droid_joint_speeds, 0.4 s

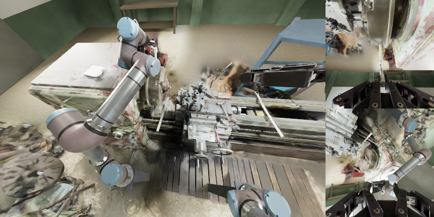R joints 101 -115 72 -98 -53 -4, 280 -99 968, 50 71 -50, -65 69 32, 60. L joints 61 -76 59 -124 -67 -17, 755 304 819, 82 0 -58, 0 100 0, 13. Camera 31 77 1162, 54 14 -83, 14 -99 -7

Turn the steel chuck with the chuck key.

[0.00, 0.00, 0.00, 0.00, 0.00, 0.00, 0.31, 0.06, 0.25, -0.44, 0.32, -0.07, -0.01, 1.00]
